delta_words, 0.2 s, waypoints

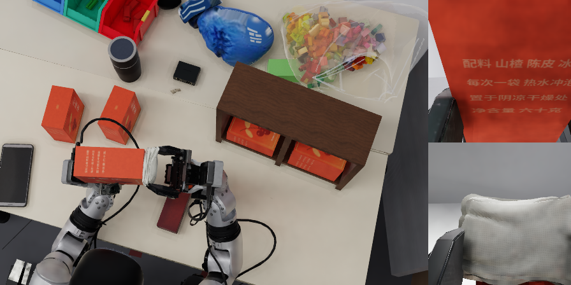R -104 996 257, -63 -78 -2, 9 -9 99, 56. L -176 1058 268, 33 -94 -12, -4 11 -99, 49. Camera 1392, 0 96 29, 100 0 0

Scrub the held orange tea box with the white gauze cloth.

R left 3 down 68 away 8 tipright 2 close 39 L right 0 tipaway 0 close 43
